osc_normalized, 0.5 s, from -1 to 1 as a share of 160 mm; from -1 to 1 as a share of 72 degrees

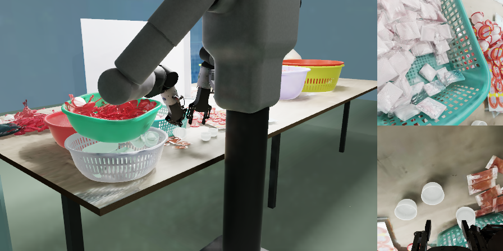R 272 -103 72, 24 3 -97, 38 92 12, 51. L 327 -64 58, 20 -57 -80, -30 -81 50, 0. Camera -521 867 384, 63 -73 -26, -76 -65 0

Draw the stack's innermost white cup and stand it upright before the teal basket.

[0.112, 0.270, -0.024, -0.131, -0.138, 0.136, -0.48, 0.000, 0.000, 0.000, 0.000, 0.000, 0.000, 1.00]
